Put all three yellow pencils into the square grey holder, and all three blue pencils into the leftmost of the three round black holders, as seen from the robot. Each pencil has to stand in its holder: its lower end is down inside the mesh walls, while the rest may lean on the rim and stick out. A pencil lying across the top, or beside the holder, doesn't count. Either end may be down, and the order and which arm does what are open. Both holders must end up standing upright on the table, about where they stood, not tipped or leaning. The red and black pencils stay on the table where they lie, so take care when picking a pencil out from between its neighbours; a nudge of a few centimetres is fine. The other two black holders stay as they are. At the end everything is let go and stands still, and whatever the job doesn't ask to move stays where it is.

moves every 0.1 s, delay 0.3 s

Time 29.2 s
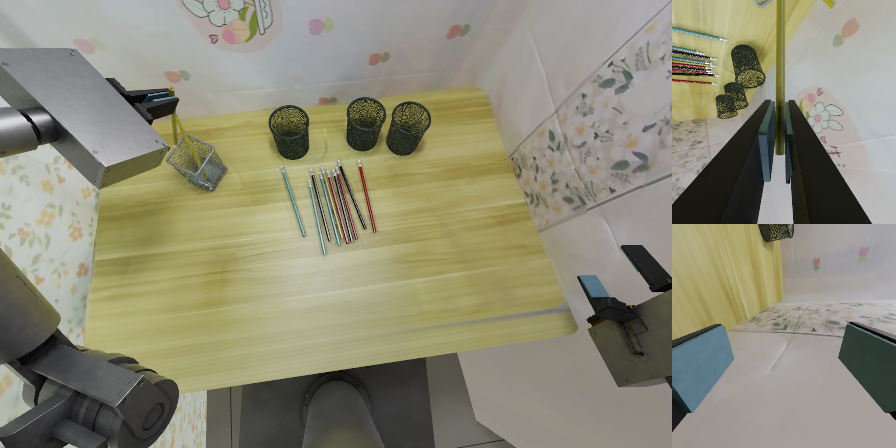C573 R610612269499535594501406535082e577593148 L440592325538559571428470563006e432592231

L478500509498486486494e499501499
L482501506499489488494e500500499
L487501504499492491494e500500499
L493500502499496495494e499500500
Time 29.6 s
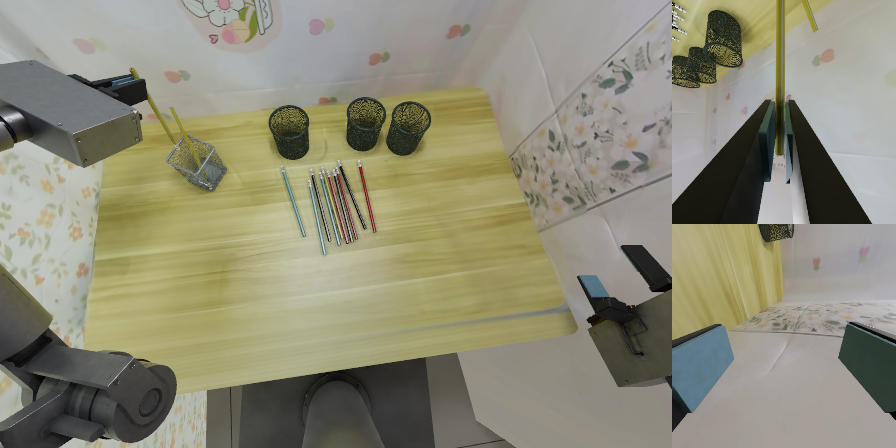C573 R610612269499535594501406535082e577593148 L429591330534552579409496541006e432592231

L498500501e499500500
hold
hold
hold
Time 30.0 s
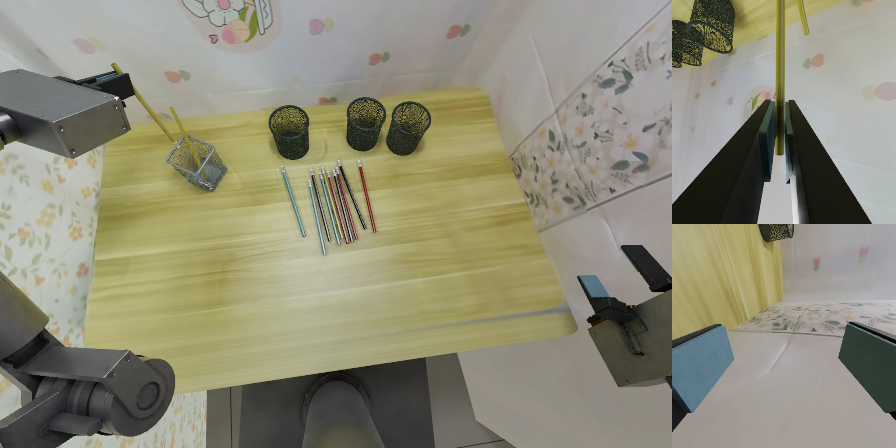C573 R610612269499535594501406535082e577593148 L424591332532549581406507533006e432592230

hold
L500506499
L500512499
L500510499
L500509499
L500512498
L500515498
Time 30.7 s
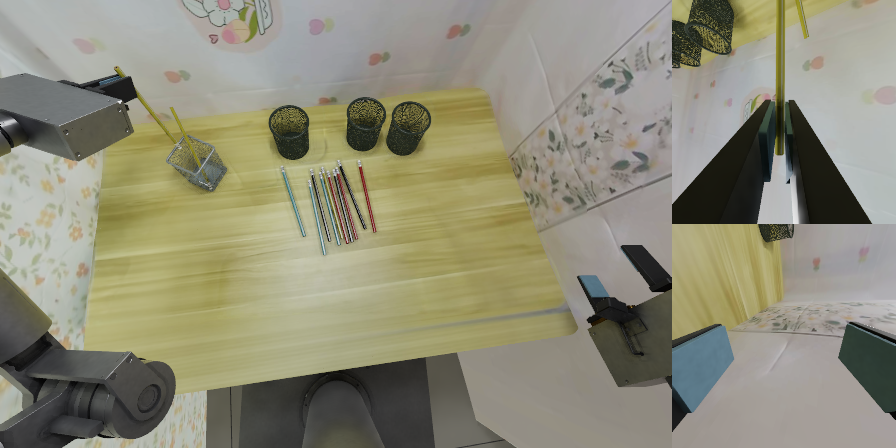C573 R610612269499535594501406535082e577593148 L424594332532548582406507532006e432593229

L501515498
L501515498
L501515498e493509489
L500514498e491509489
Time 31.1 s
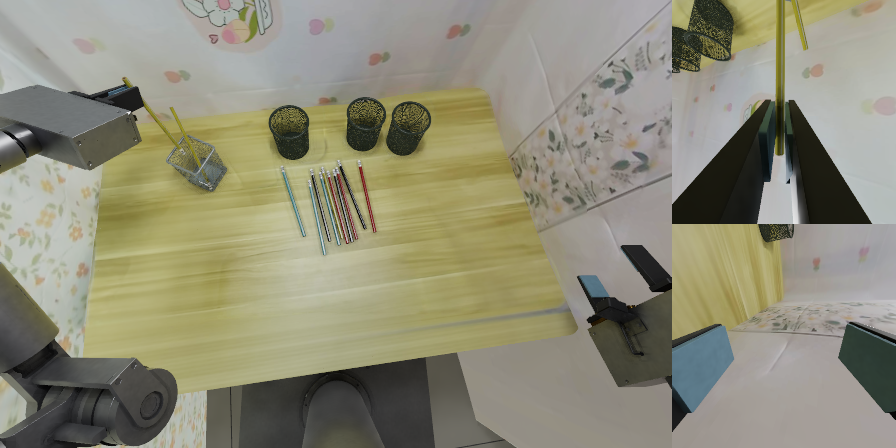C573 R610612269499535594501406535082e577593148 L424599331531548582406507532006e431595226

L500515498
L501515498
L500515498
L500515498
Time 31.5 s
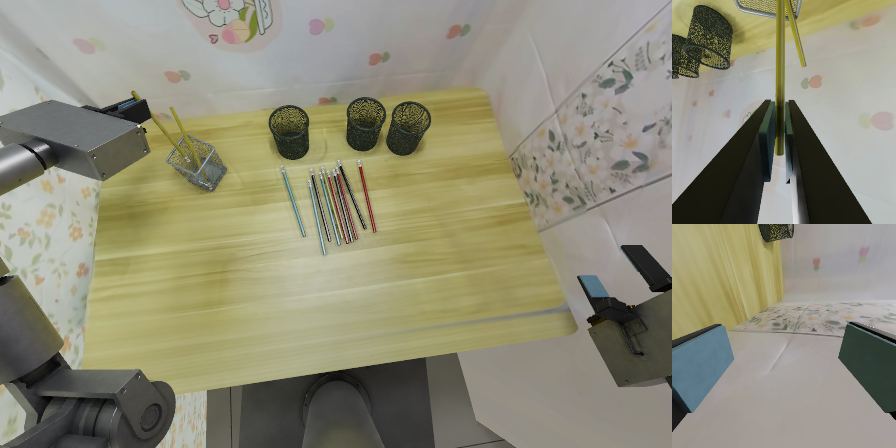C573 R610612269499535594501406535082e577593148 L424605331531548582405508532006e430598223

L501515498
L501515498e492507490
L500514498e491507490
L499513498
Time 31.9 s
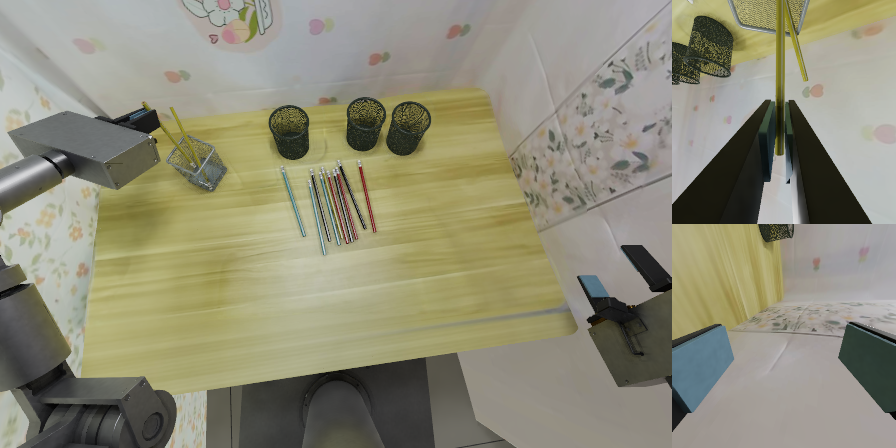C573 R610612269499535594501406535082e577593148 L425610330532548582406507532006e430600220

L500510499
L501505499500500501514
L500502499500500501514
L500501500500500500507
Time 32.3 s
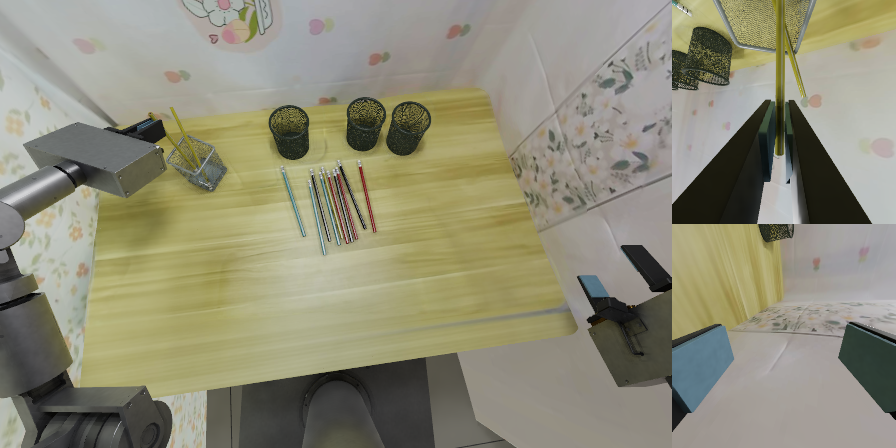C573 R610612269499535594501406535082e577593148 L424616330531548582405508532006e428602217

hold
hold
hold
L498494494
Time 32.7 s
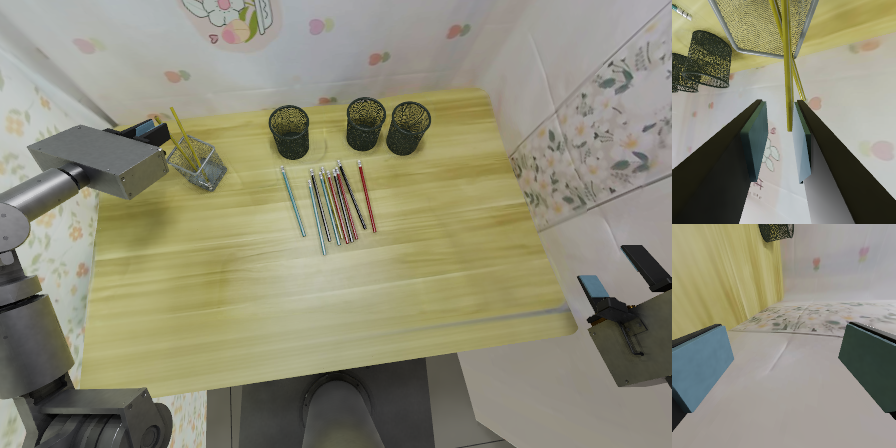C573 R610612269499535594501406535082e577593148 L424617330531549582405507532019e428602216

L495488489
L493479486
L493472484
L496482491
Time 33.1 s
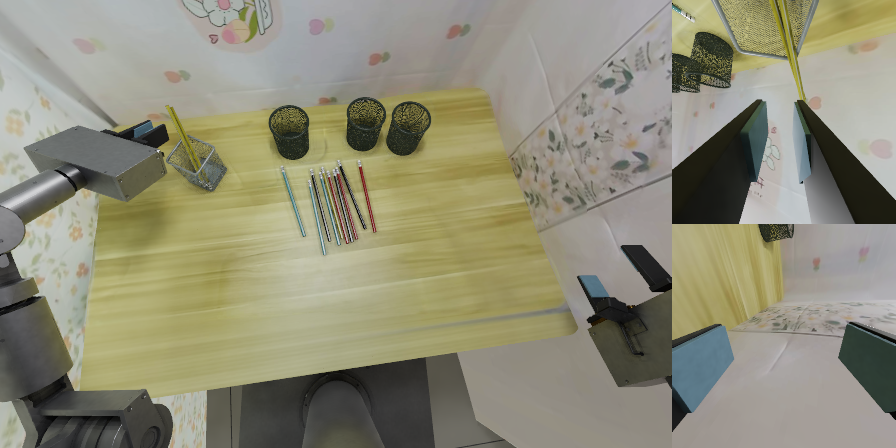C573 R610612269499535594501406535082e577593148 L424615328531549582405507532019e428602216

L499494498
hold
hold
hold
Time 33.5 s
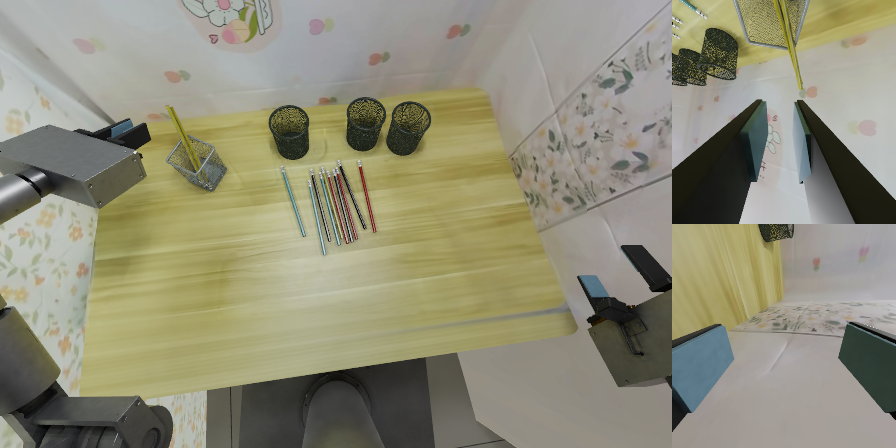C573 R610612269499535594501406535082e577593148 L422608323531549582405507532019e428602215

L506501502499501498500e501499502
L520503507498504495500e501497507
L539503513497509490500e500494513
L555502516496513484500e500491519
L564498516494514481500e500488523
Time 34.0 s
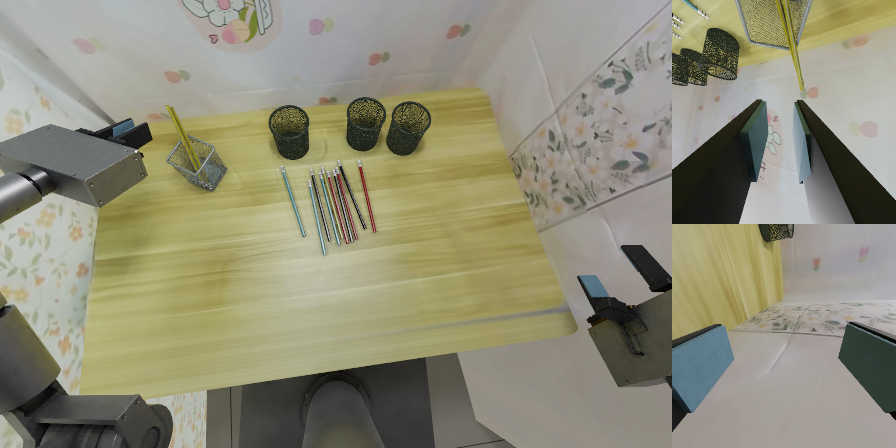C573 R610612269499535594501406535082e577593148 L424608323533549581406509533019e428601217

L569494513493515478500e500485526
L570488509492515476500e500483527
L566483506490514476500e499481527
L559479503489512477500e499481526
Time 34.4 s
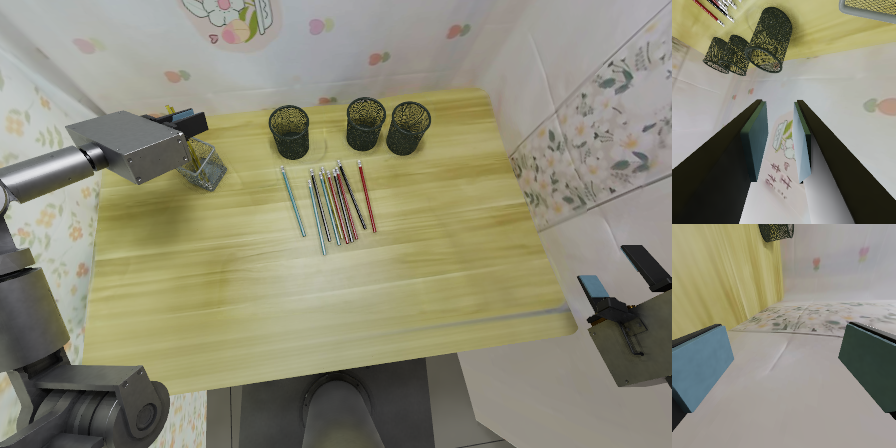C573 R610612269499535594501406535082e577593148 L449608330560542568420534549019e428597225

L549477500490510480500e499482522
L537478499491508483500e499484519
L526482500492506487500e499486515
L514489500495503492500e500491509
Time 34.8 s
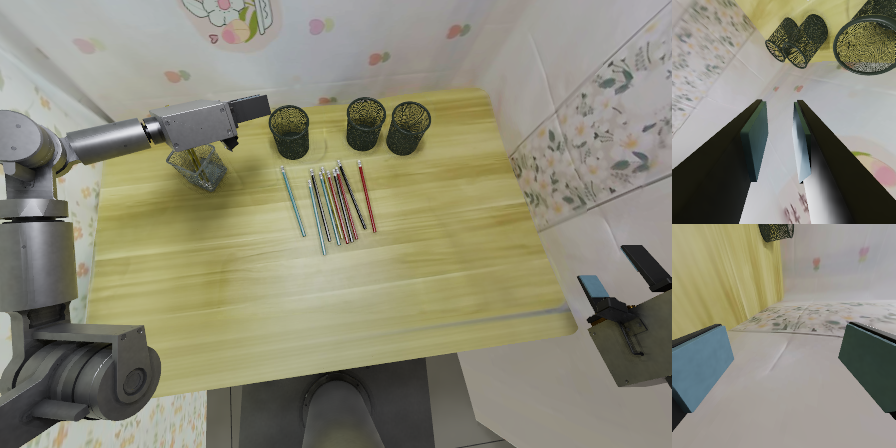C573 R610612269499535594501406535082e577593148 L476601332584525549448566555019e427590235

L505496500499501497500e500497503
hold
hold
hold
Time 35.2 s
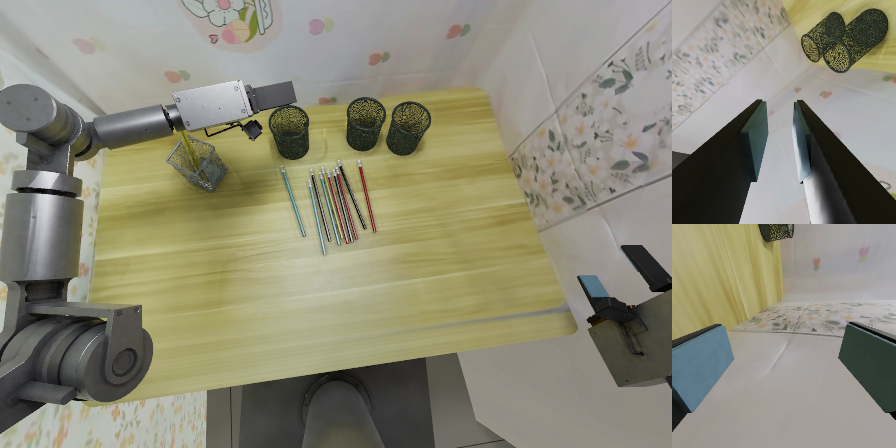C573 R610612269499535594501406535082e577593148 L486595332590514541464577552019e427586240

hold
R499501501e500500500
R494502503500500504500e499501502
R487505507500500508500e498502505
R481507511499499510500e498504508
R474508514499499513500e497505510
R468508516499499516500e496505512
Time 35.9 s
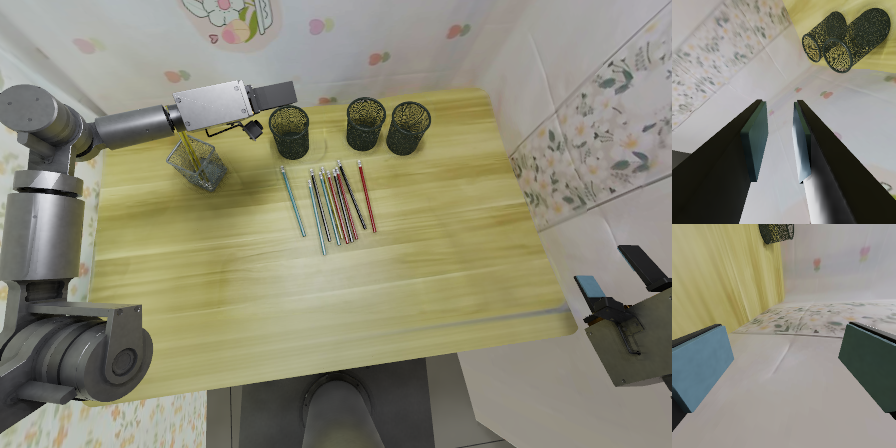C573 R608613270497536593506407536082e577593149 L486595332590514541464578552019e427586240

R462508518498498519500e495506514
R457508520497498520500e495507516
R451507521496497521500e494507517
R446505521495496521500e494506519
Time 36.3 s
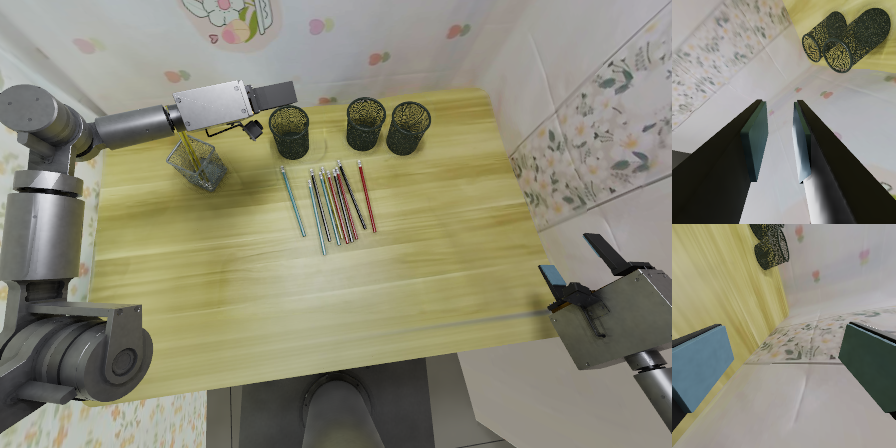C573 R594617276487537592527412539082e575595153 L486595332590514541464578552019e427586240

R443503521494496521500e494506519
R440501519493496521500e494505519
R438499516493495520500e494505520
R436498514492495519500e494504520
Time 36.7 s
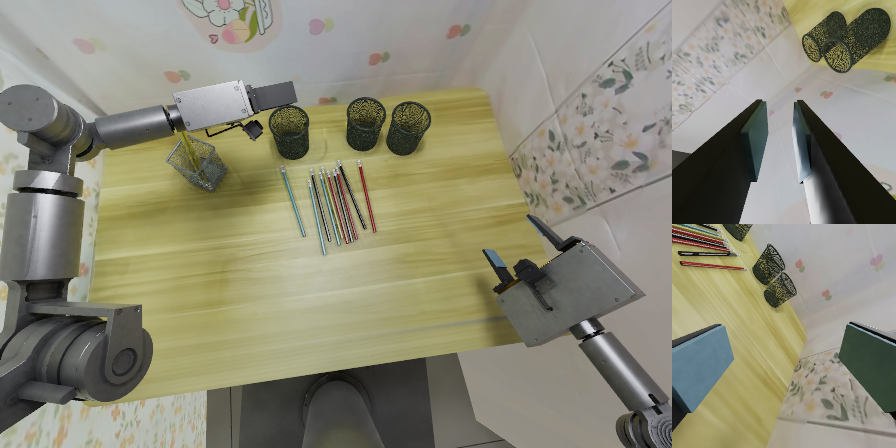C573 R572620284471538588551428548082e573598161 L486595332590514541464578552019e427586240

R436497511491495518500e494504521
R438496508490494516500e494503521
R441496505490494514500e494503521
R444495504490495512500e495502520
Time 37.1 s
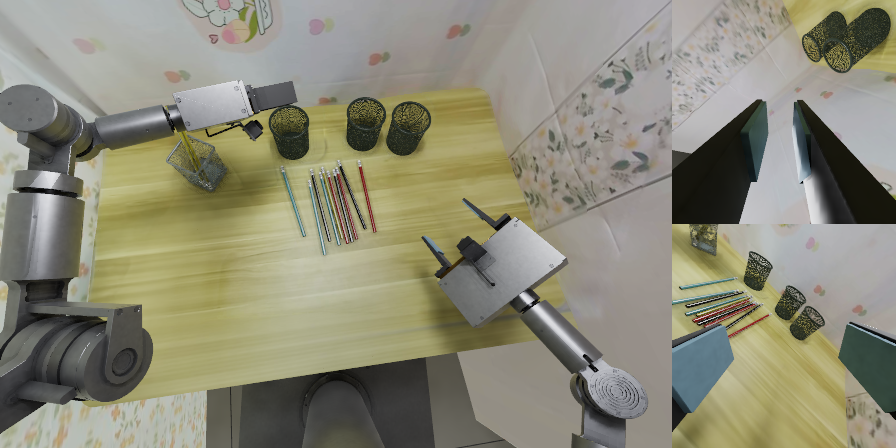C573 R548620289456539581564450559082e570599168 L486595332590514541464578552019e427586240

R448496501490495510500e495501519
R453496499491496508500e496501517
R458497497491497507500e496500515
R463498496492497505500e496500514
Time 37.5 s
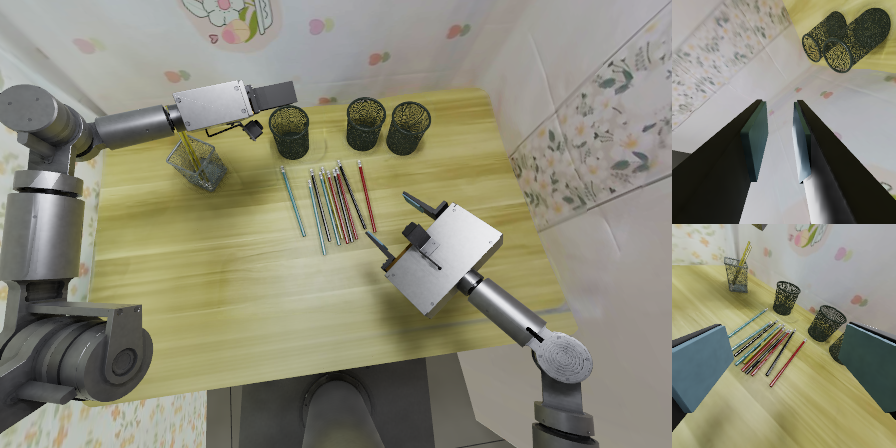C573 R521619290441541569566476571082e568601177 L486595332590514541464578552019e427586240

R469498496493497504500e497500513
R475498497495498503500e498500511
R480499497496499501500e498500509
R486500497497499501500e498500507
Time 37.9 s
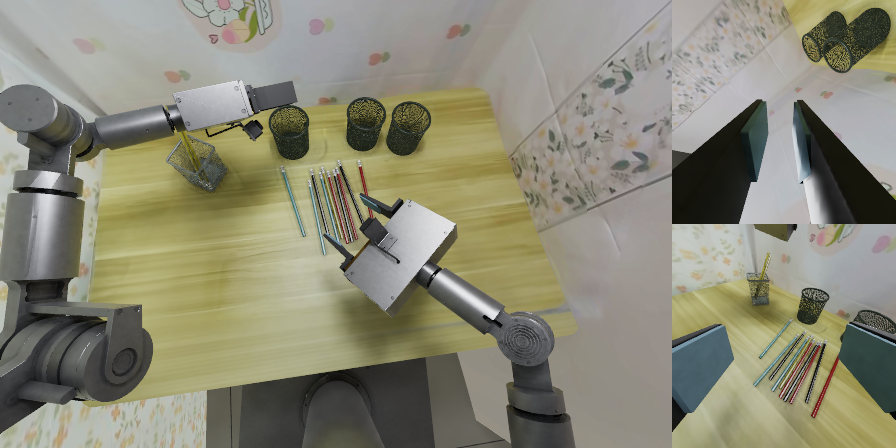C573 R506619288435544562565490575082e566601182 L486595332590514541464578552019e427586240

R492500499e499500504
R497500500e499500503
hold
hold
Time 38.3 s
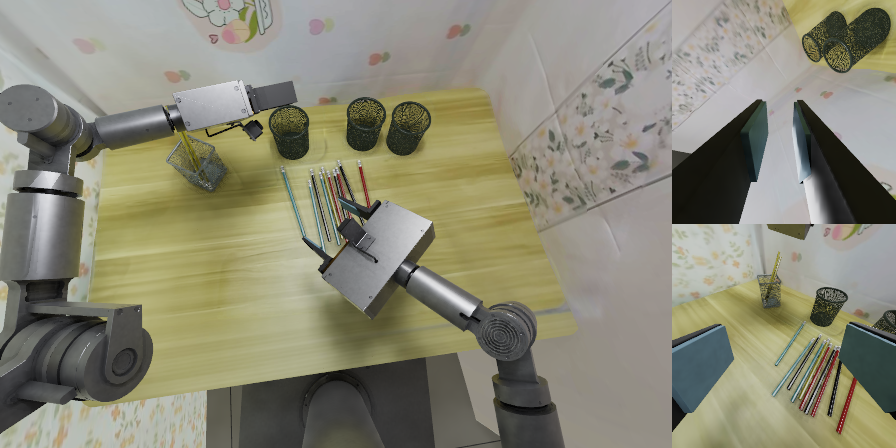C573 R499619287433546558564495577082e565601185 L486595332590514541464578552019e427586240

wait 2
R499501500499500500500e500500502
R496502498497499500500e500500503
R491503496496499500500e499500504
R486505494495500501500e500500504
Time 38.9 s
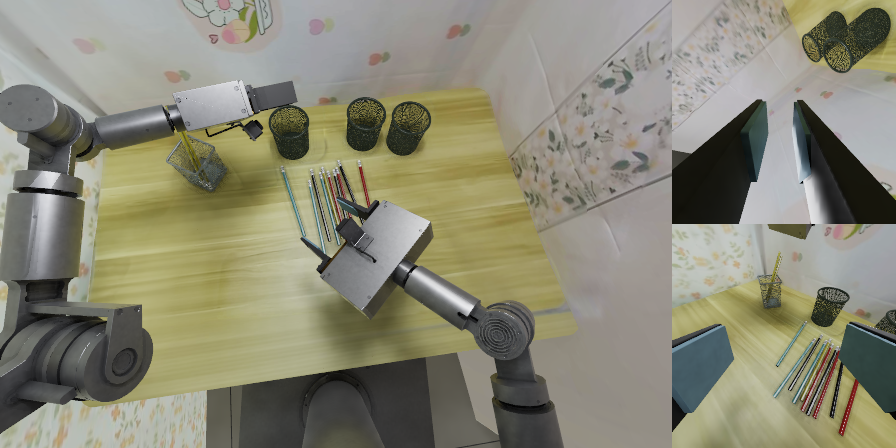C573 R499619287433546558564496577082e565601186 L486595332590514541464578552019e427586240

R483507492494500501500e500500505
R482510490492500500500e500500507
R480512489491500499500e500500509
R480513488491500499500e500500510
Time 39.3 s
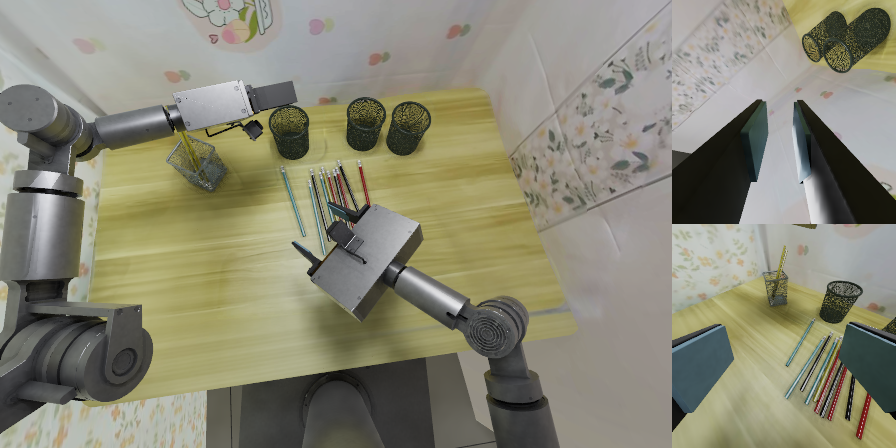C573 R494620285432549554563502577082e565601188 L486595332590514541464578552019e427586240

R481515487490502498500e500500511
R483518487490503497500e500500512
R485520488491504496500e500499513
R489522489491505495500e500499513
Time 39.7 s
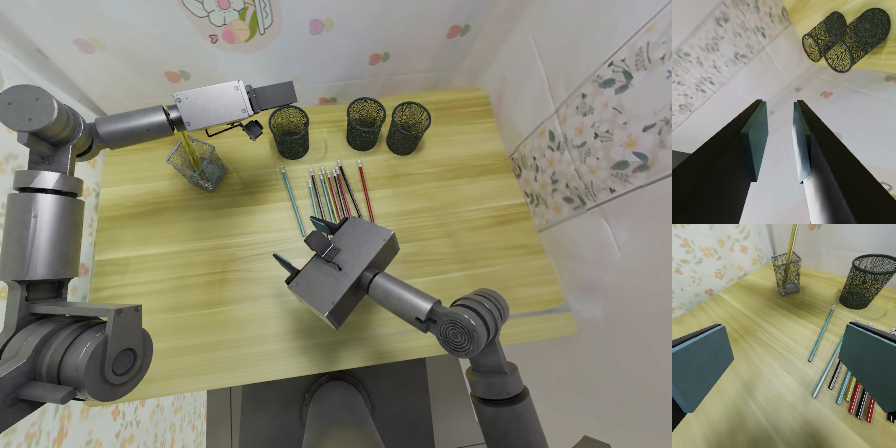C573 R486626280433557548564512575082e565601191 L486595332590514541464578552019e427586240

R492522491492506494500e499499514
R496523494493508493500e500498515
R501523497494509493500e500498515
R505522500496510493500e501498514
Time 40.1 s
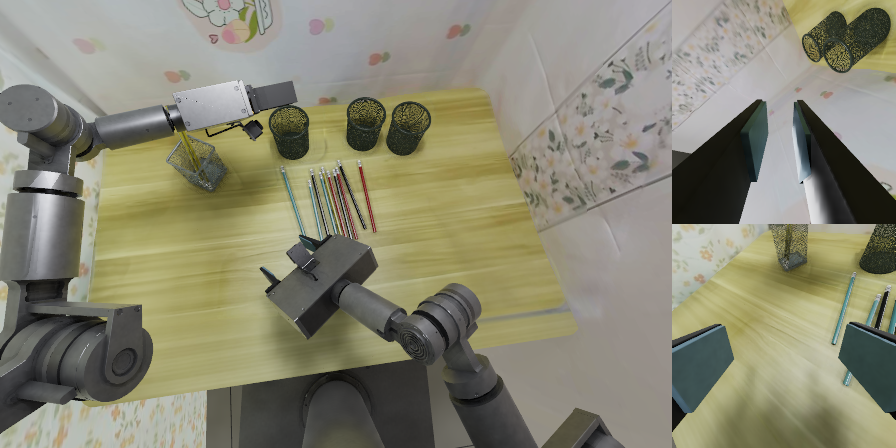C573 R481635274441568543571518568082e565601196 L486595332590514541464578552019e427586240

R509521504498511493500e501498514
R512519507499512494500e501498514
R514517510500512494500e501498514
R516515512502512494500e501497514
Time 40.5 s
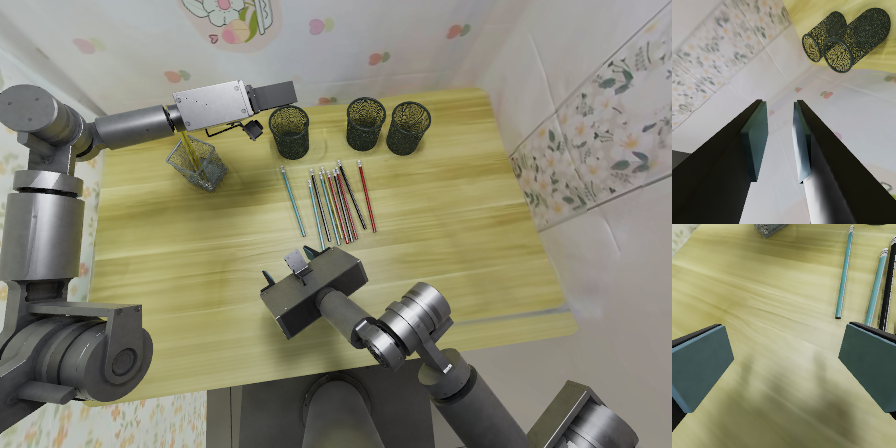C573 R482645273455577545582516556082e565600202 L486595332590514541464578552019e427586240

R517511515504512495500e501498512
R517508516504511496500e501498511
R517506515504510496500e501498510
R516504515505509497500e501498509
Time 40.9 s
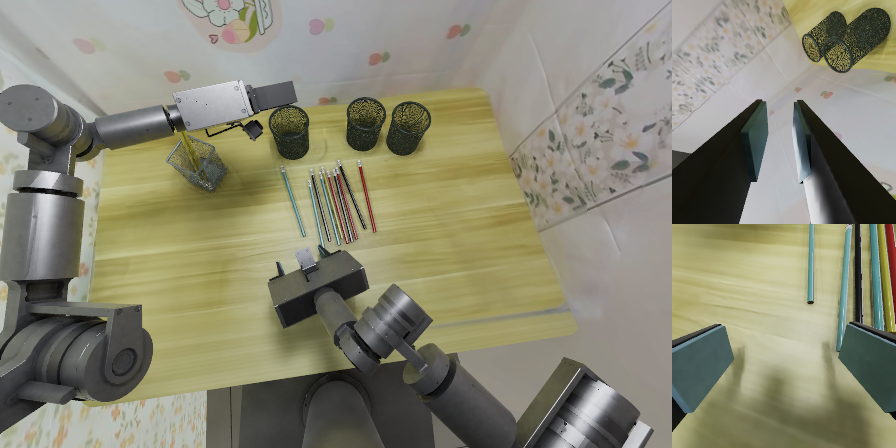C573 R489652278472579554592507537082e565599208 L486595332590514541464578552019e427586240

R514503514505507498500e501498508
R512502512504506498500e501498507
R508500509503505499500e500498505
R504499505502503500500e500499503
